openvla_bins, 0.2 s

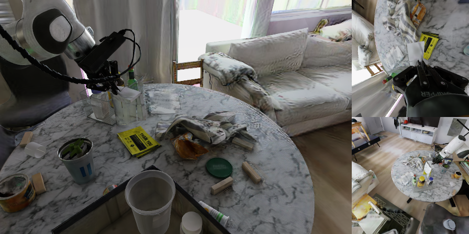R -207 -91 761, 36 60 71, -53 76 -38, 9. Camera 571, 1 -82 -58

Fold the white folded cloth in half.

128 128 128 128 128 128 1
